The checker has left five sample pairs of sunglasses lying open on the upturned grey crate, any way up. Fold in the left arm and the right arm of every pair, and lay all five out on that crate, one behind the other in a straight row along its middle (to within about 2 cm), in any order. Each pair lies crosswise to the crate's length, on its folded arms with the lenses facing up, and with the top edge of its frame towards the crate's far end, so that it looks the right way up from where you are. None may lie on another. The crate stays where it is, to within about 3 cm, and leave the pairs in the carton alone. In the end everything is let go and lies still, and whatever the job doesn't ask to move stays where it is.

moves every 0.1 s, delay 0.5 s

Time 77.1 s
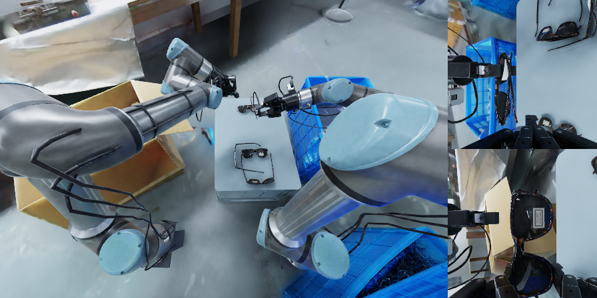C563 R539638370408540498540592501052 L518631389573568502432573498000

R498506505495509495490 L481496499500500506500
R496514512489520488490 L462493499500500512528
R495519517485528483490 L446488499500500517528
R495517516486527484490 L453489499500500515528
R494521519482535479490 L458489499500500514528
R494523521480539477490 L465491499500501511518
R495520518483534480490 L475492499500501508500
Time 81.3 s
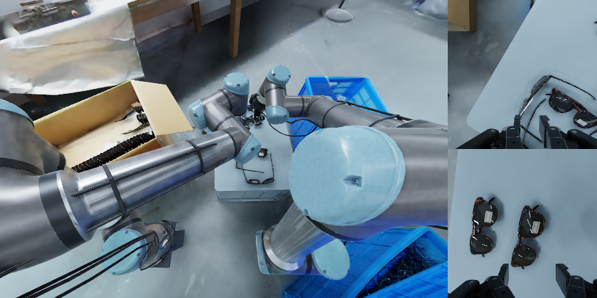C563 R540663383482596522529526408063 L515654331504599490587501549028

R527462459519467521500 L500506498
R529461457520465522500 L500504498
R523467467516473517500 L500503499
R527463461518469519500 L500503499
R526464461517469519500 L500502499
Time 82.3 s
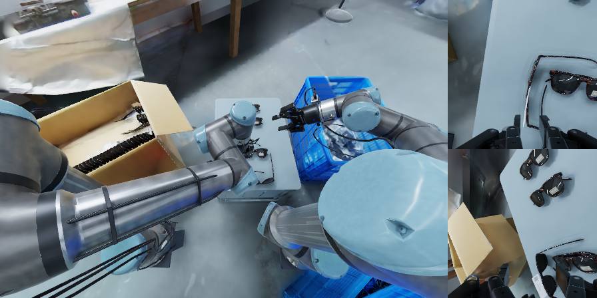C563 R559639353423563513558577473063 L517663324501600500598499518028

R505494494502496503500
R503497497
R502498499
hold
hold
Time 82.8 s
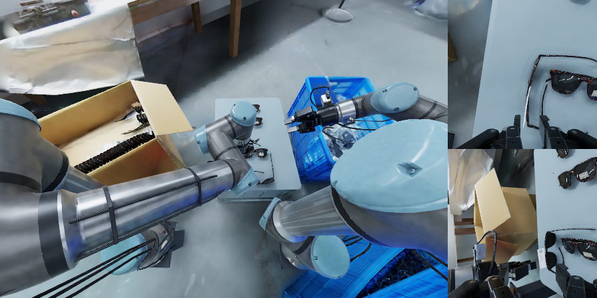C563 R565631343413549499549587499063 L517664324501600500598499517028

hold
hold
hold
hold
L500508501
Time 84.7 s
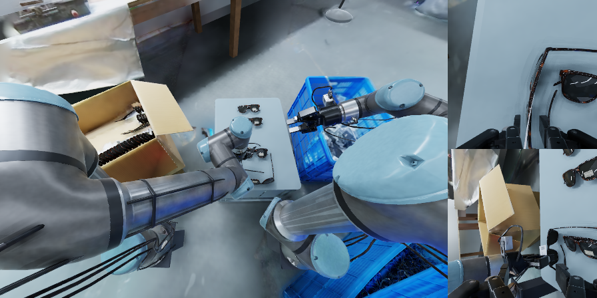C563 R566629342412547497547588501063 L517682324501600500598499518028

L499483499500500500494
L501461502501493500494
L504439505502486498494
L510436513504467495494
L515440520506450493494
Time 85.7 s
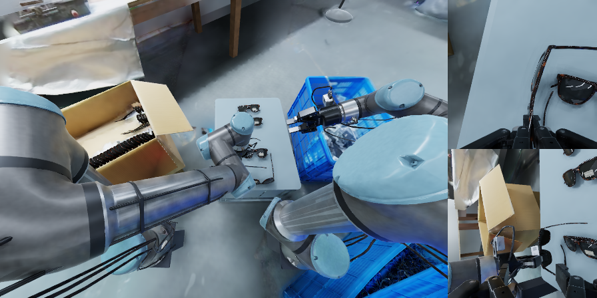C563 R566629342412547497547588501063 L518673325502600502596498529006

L524466532497421477494
L524467532493421476494
L524467532489422475494
R492502500500500501505 L524468532484423475494
R484504500500500503505 L524468532480424475494
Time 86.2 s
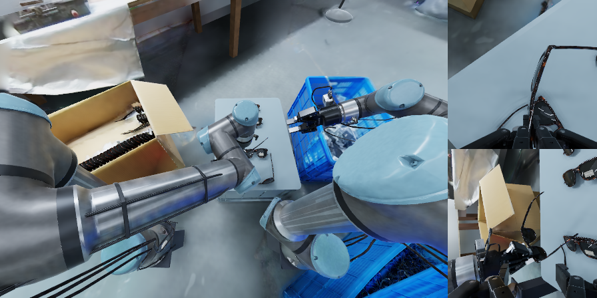C563 R566629342412547497547588501063 L524661334508599512550485585006

R468508499500500506505 L524468532476425476494
R455511499500500508505 L524468531473425477494
R455511499500500508500 L524468531470426480494
R459510499500500507500 L523468531466427483494
R471507499500500505500 L522470529466432486494
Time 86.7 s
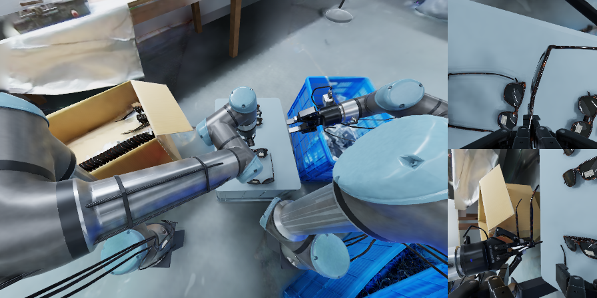C563 R566630342412547497547588501063 L531652343521596517468491594006

R482505499 L520471527466437489494
R490503499 L516477521472450491494
R495502500 L512481517478461494494
R498502500 L508487511485475496494
L504491507491485497494
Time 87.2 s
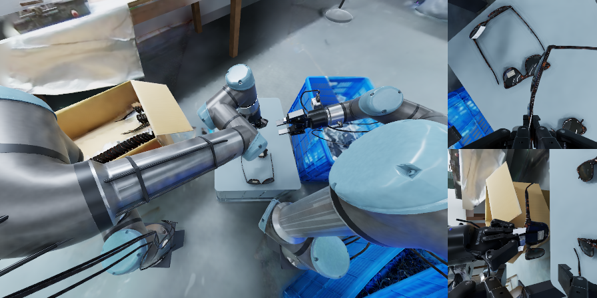C563 R555632342409541497541591501068 L538644352532594510413525542006

L502494503495492499494
L501496502498496499494
L500496501
L500497500
L500497500
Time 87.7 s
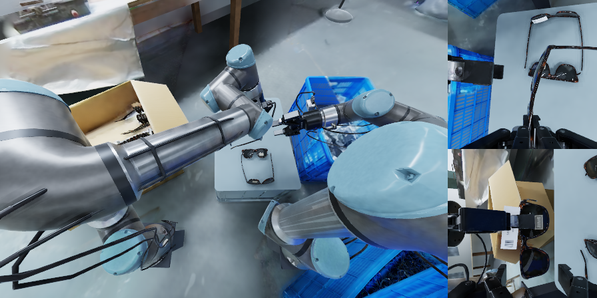C563 R551633342408539497539592501068 L543638358537593502408537487006

L500497500
L500498500
L500498500
hold
hold
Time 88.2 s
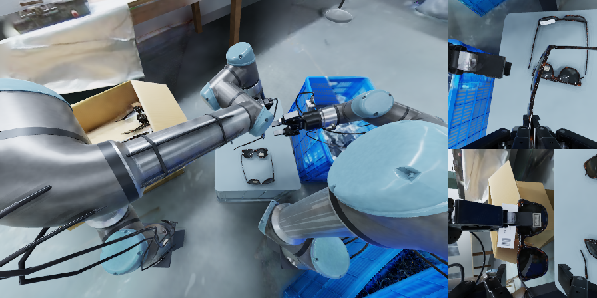C563 R551633342408539497539592501068 L543637359538592501409538481006

hold
hold
hold
R493502499501500499500
R486506498
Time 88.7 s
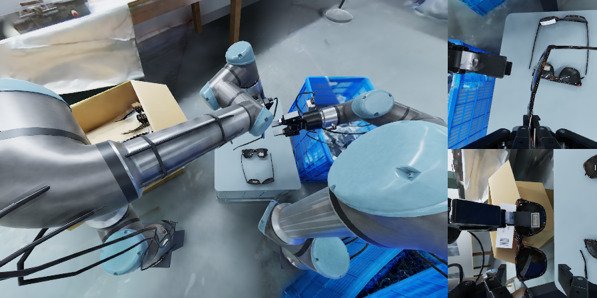C563 R551633342408539497539592501068 L543636359538592501409538481006

R475511497501499499500
R466515496
R466515497
R469514497
R478510498
R485506499
R491504499500500500460
R494502499500500500460
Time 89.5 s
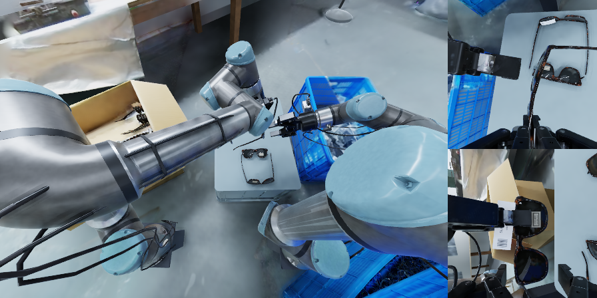C563 R547635341408540497540592502068 L543636359538592501409538481006

R497501499500500500460
R498501499
R498501499500500500460 L500500500499500500516
R499500499500500500460 L500500500499500500516
R499500499500500500460 L496491500499500500516
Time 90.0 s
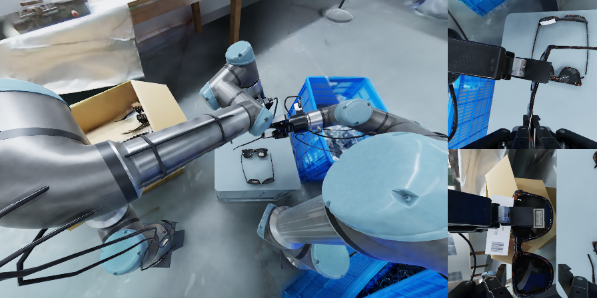C563 R541638341408540497540592502068 L543636359538592502409538481006

R500500500500500500460 L493483500500500500516
L485464500500500500511
L478446500
L469442504503502492500
L461444508504505485500
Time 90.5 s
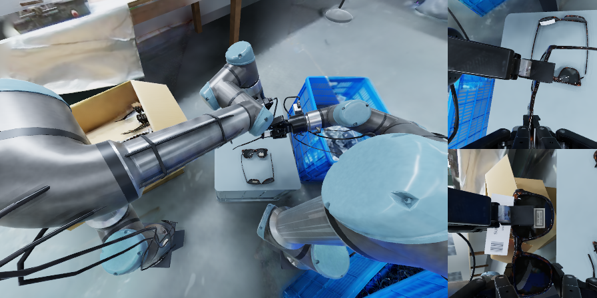C563 R540638341408540497540592502052 L543637359538592501409538481008

L454472519508509469500
L449499528512513456500
L460525541511512460478
L472542550510509469478
L489552544507506481478
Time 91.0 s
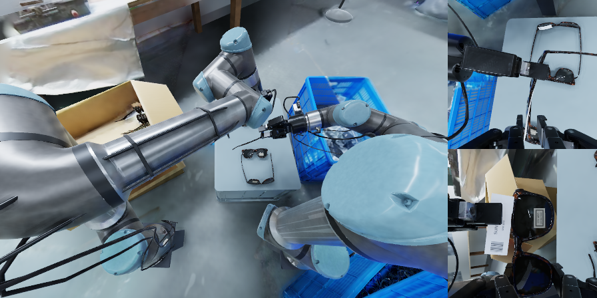C563 R540638341408540497540592502052 L538627359540592501410539481022

L504557536504503490490
L512551510502502495487
L516544487
L514529463
L513517445
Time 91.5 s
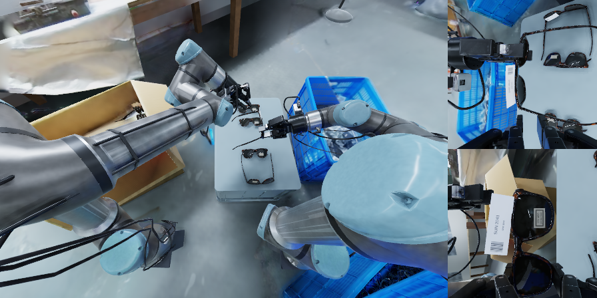C563 R540638341408540497540592502052 L527627369569572503428569495017

L516505440
L520493440
L521489451
L520487463
L515490476
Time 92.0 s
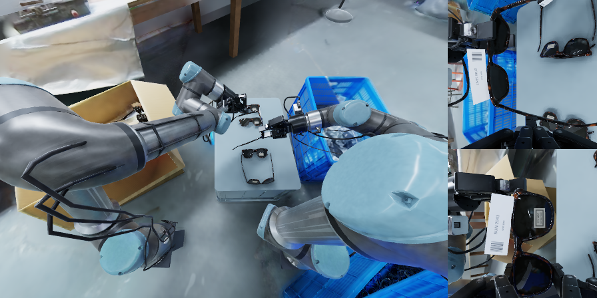C563 R540638341408540497540592502052 L530641371574568503432574498000

L510492486
L496492491
L485490493
L473487478
L465485463
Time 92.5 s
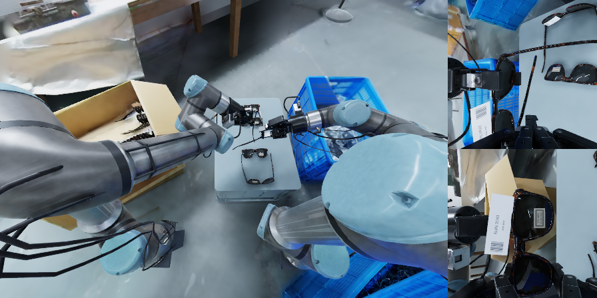C563 R540638341408540497540592502052 L536641355574568502432574498000

L469486441
L476488423
L489499422
L500509425
L508520456
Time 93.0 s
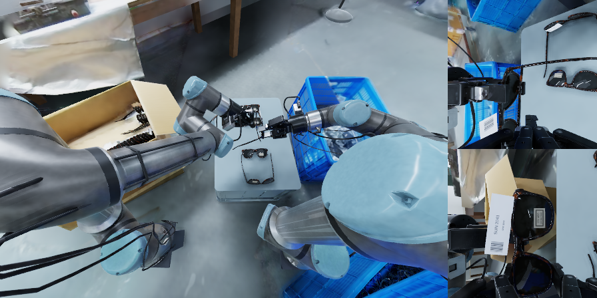C563 R540638341408540497540592502052 L534638351574568503432574498000

L514527486
L512522521
L509517546
L510506560
L511498565
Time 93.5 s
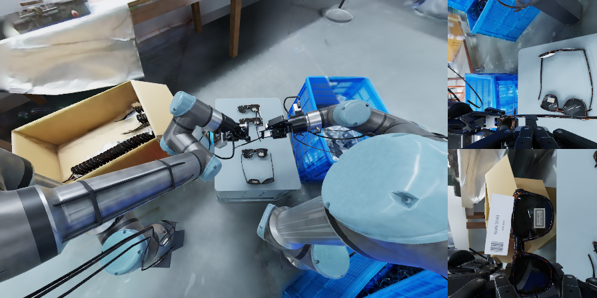C563 R540638341408540497540592502052 L529637330573568502432574498000

L512494556
L513491546
L510492530
L507494519
L499494513
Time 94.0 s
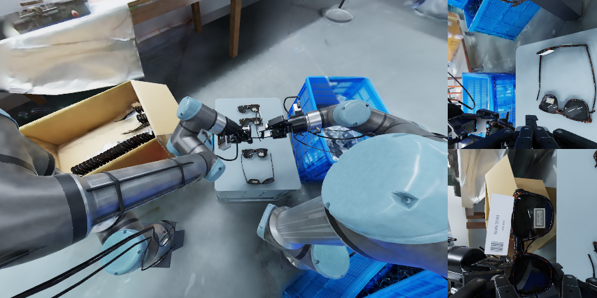C563 R540638341408540497540592502052 L532643336574568503432574498000

L491493510
L476487515
L463481520
L457475524
L455472527
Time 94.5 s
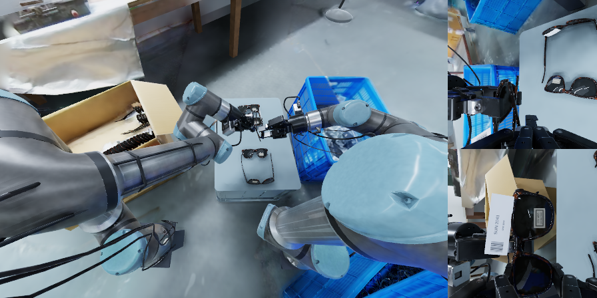C563 R540638341408540497540592502052 L535641348574568503432574498000

L463475523
L470479520
L480485513
L488490508
L494493505
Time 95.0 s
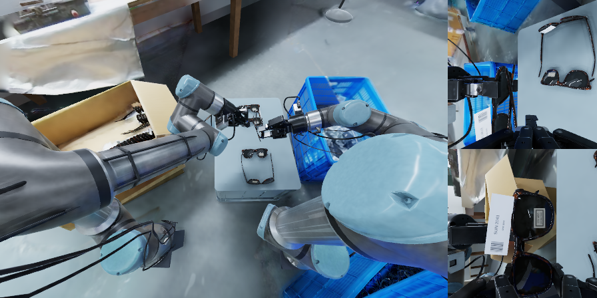C563 R540638341408540497540592502052 L528637353573568502432573498000

L497495502
L498496501
L499497501
L500498500
hold
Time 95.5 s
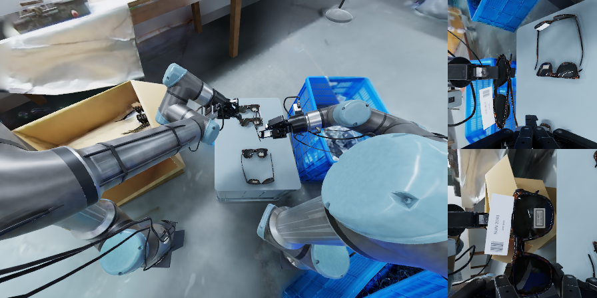C563 R540638341408540497540592502052 L520632358574568502432574498000

hold
hold
hold
hold
R499503503498504497490 L499501499505504501540
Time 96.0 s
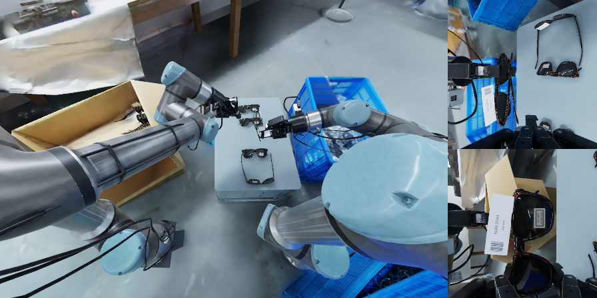C563 R540638341408540497540592502052 L519631358574568503432574498000

R498505506496508495490 L498501498511508501540
R495513513489520488490 L495500494525519503540
R494520520484531482490 L493499491537529505540
R493525524480538477490 L491499488548539507540
R493521522483535480490 L493499490540532506540
R493524526480540477490 L492499489544536507531
R493526527479543475490 L491499488545540508528
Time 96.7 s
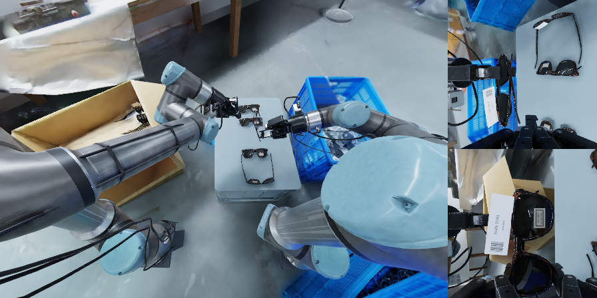C563 R540639341409542499542591499052 L519631358573568503432573503005

R494521523482537479490 L493499490536532507522
R493524526480543476490 L492499489540537509510
R493527529478548473490 L491499488542541511500
R493531532476552470490 L490499486547547513500
R492534534474556468490 L489499485550553514500
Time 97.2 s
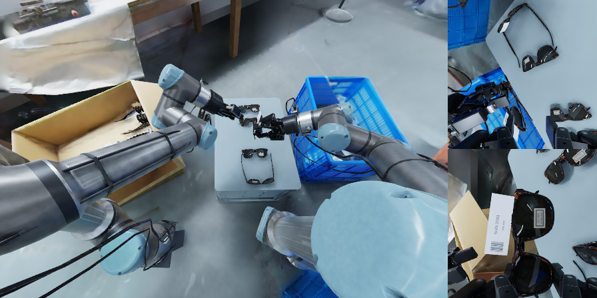C563 R538646347423561516555578469052 L517631355571570508438557553052

R492534537473558465490 L488499484552557515500
R492541536474557466490 L488499483551560515500
R492548534475554467490 L487499483550562515500
R493555526482542474490 L487499483548563515500
R495559518488529481490 L487499483547565514500
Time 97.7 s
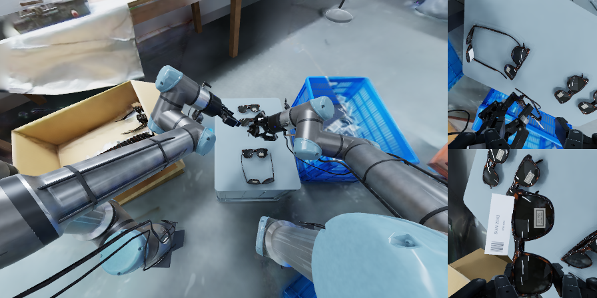C563 R536654354452583526551551431052 L515630352568573511465519592068

R497557510493517489490 L488499483546566512500
R498554505496509494490 L488499483545567510500
R499544503498504497490 L489498484541564508500
R499537502 L490498485537561507500
R500529500 L492498488529549505500
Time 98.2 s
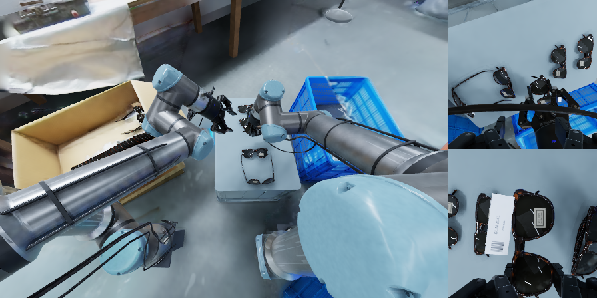C563 R534667364495599516515517403052 L512629347563577510526467591068

R500522499 L493498491522538504500
R500515499500500500514 L496499494514525502500
R500509499500500500511 L497499496508515501500
R500505499500500500511 L498500498504508501500
R500503499500500500511 L499500499502504501500
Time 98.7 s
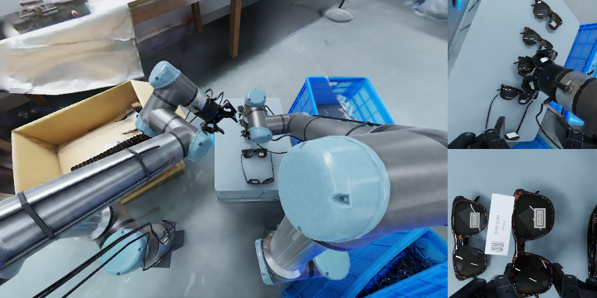C563 R533682366504599512506512401052 L508629342559581505575443533068

R500493499500500500511
R500484500
R500462496
R500442494499500500500
R502442469496502500500
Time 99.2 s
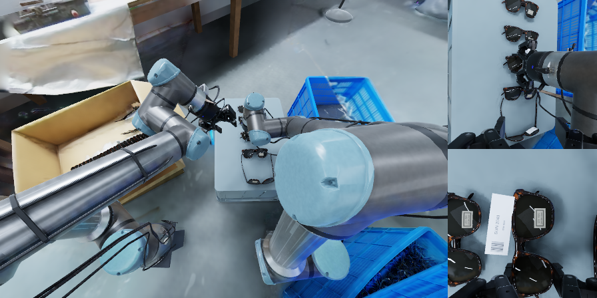C563 R534686366504599512506512401058 L507629340558582502582442503068

R504448443493504501500
R506462418490505501466
R508475400488506501466
R509483391487507501466
R509488386486507501490
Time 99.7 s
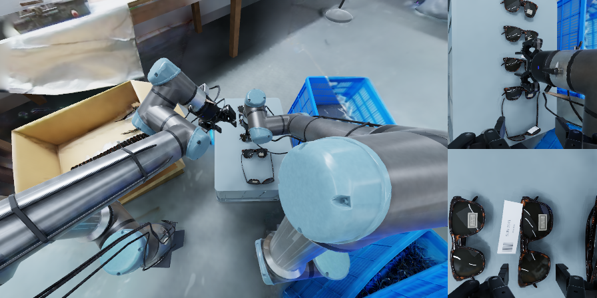C563 R534679365504599511506511401063 L507629340557582501582443502068

R510490384486508501477
R510491383486508501493
R509499393487507501500
R508506403488506501500
R505514430491504501500
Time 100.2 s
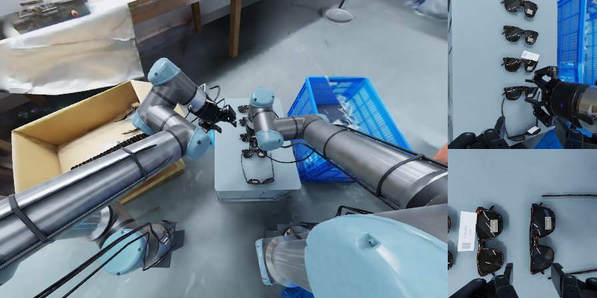C563 R536668341504600501501501400044 L507629340557582501582443502068

R503520453494503501500
R502517473496502501500
R501512486
R500507494
R500503497
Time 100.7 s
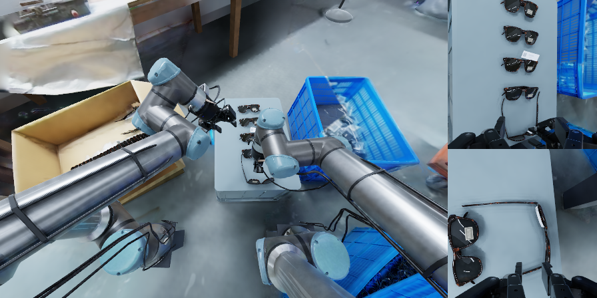C563 R539666308502599487493488401029 L507629340557582501582443502068

hold
hold
hold
hold
hold
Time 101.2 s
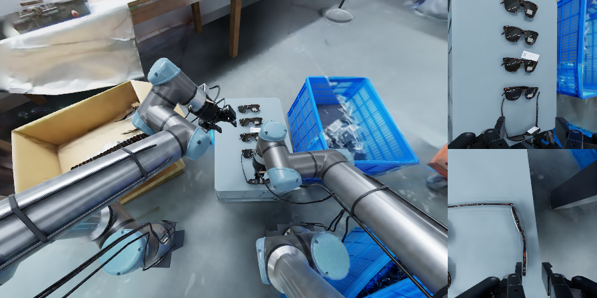C563 R539671299502599483492483402029 L507629340557582501582443502068

R500507504
R499516506
R499528505
R500539502
R500539499
R500537497
R500527497501500500491
R500518497501500500491
R500510498500500500472
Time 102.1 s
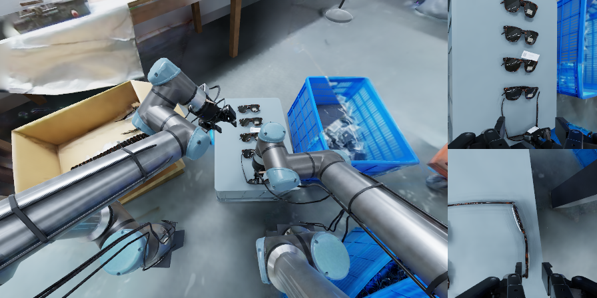C563 R539674300501599483491483402029 L507629340557582501582443502068

R500506499500500500472
R500503499500500500477
R500502500500500500481
R500492500500500500491
R500483500500500500495
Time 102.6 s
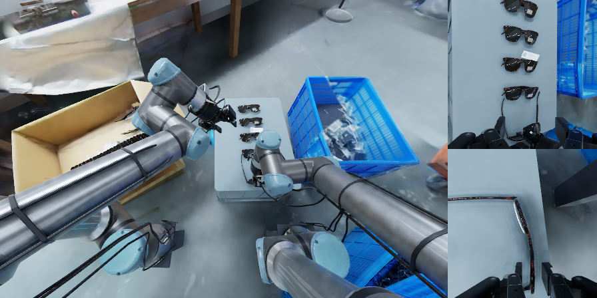C563 R539684300501599483491483402026 L507629340557582501582443502068

R500462502500493502495
R500442507501487504495
R501443515501469511495
R501449522501454517495
R502461528501440522495
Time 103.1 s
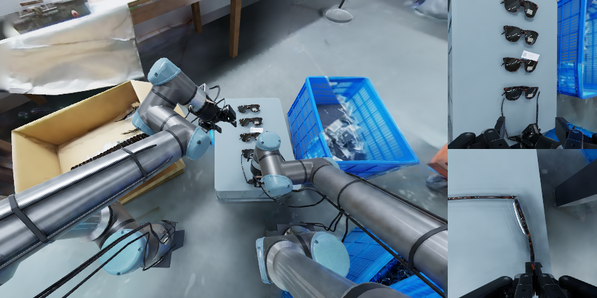C563 R539684299501599483491483402005 L507629340557582501582443502068

R502470531502432525495
R502476533503428527495
R502479534503425528495
R502481535506424528495
R502481536510423529495
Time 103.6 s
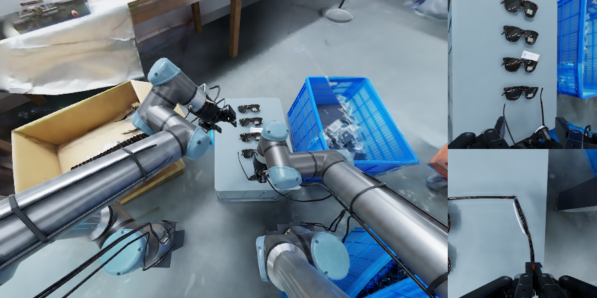C563 R539671302497598483514483402005 L507629340557582501582443502068

R503481537514423530495
R503481537518423532495
R503481538521423533495
R503481538523423534495
R503480539525422535495
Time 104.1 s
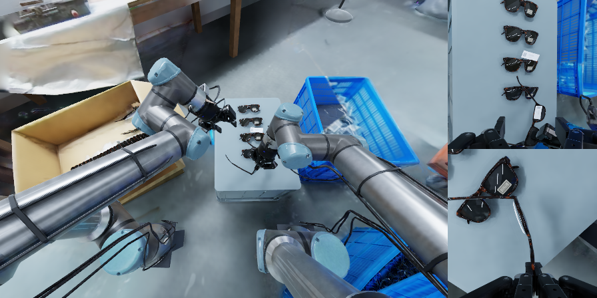C563 R540664311485596478577498436005 L507629340557582501582443502068

R503480539527422535495
R503480540532422534495
R503480541536422533495
R503480541541423533495
R503480542544424532495
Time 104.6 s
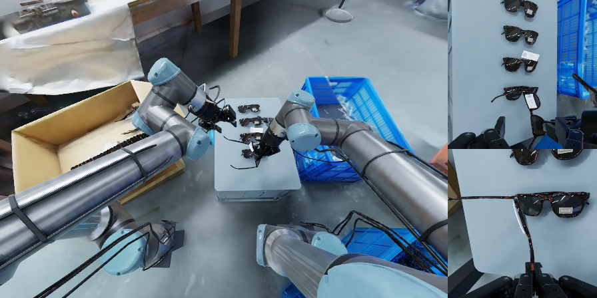C563 R540660321472593477595530505005 L507629340557582501582443502068

R503479542547424532495
R503479542549425532495
R503479542551426530495 L509502500500500498500
R503479542554426528495 L518504501500499496500
R504479542557427525495 L544510501500499492500
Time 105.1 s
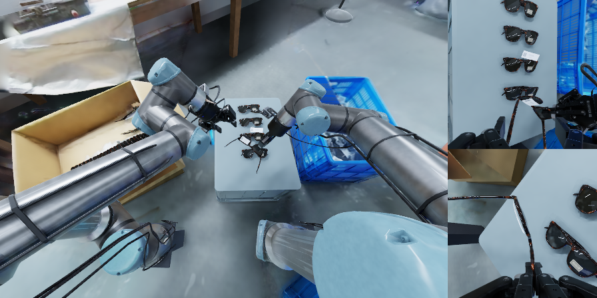C563 R541655331459589478556543571005 L507629340557582501582443502068

R504479543561429523495 L566516501500499489500
R504479543564431521495 L578519501500500487500
R504479543565432520495 L583520501500500486500
R503480541563437518495 L570517500500500488500
R503481538560442517495 L556514500500500491500
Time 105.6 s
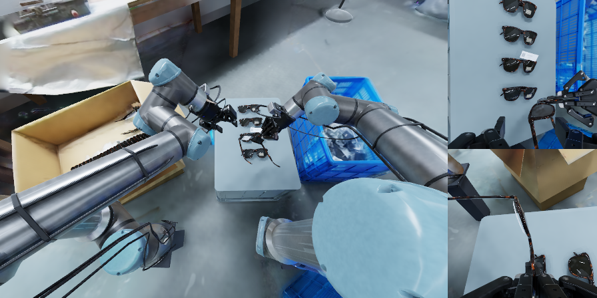C563 R541650341447583483488512598005 L509629340558581502581442502068

R503484531549453514495 L537508500500500494500
R502487524539463511495 L523505500500500496500
R502491516526476507495 L513502500
R501494510515486504495 L507501500
R501496506508493502495 L504500500
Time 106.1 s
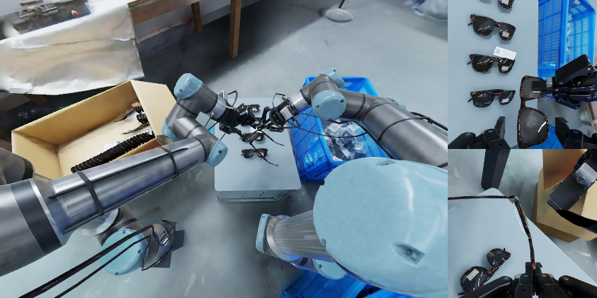C563 R542646352438578492437456563005 L530634341568574502574432502068

R501497503504497501495 L502500500
R501497502
R500498501
R500498501
hold
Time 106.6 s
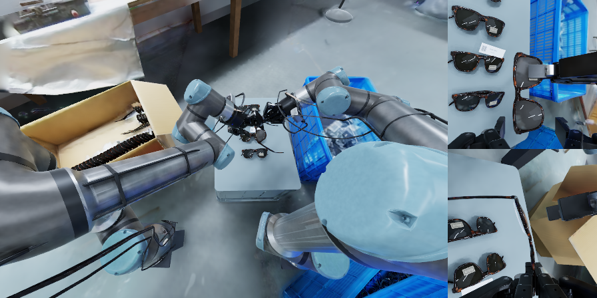C563 R542642358431572497428432517005 L537636341571571502571429503068

hold
hold
hold
hold
hold
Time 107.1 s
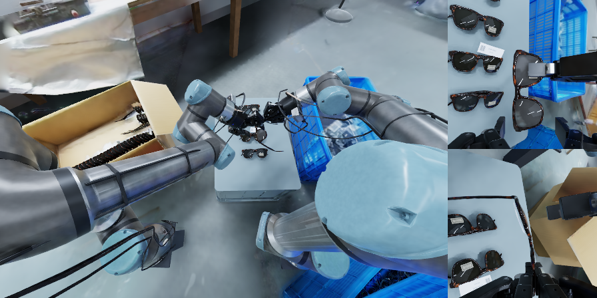C563 R542642359431572498428432514005 L537636341571570502570429502068

hold
L505505500
L510510501500500501500
L519518502
L526525503500500502500
L526525502
L524523502
L517517501
L511511501
L507506500500500500460
L504503500500500500460
